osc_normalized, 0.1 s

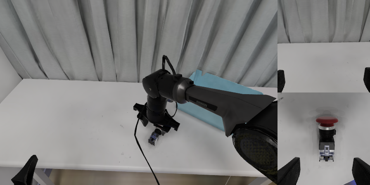R 362 -73 90, 9 -6 -99, -53 -85 0, 66. L 183 283 198, 99 -4 -13, -4 -100 1, 100. Camera 10 -5 567, 75 -1 -66, 0 -100 2

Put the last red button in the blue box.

[-0.003, -0.004, -0.058, 0.013, 0.008, -0.007, -0.32, 0.000, 0.000, 0.000, 0.000, 0.000, 0.000, -1.00]
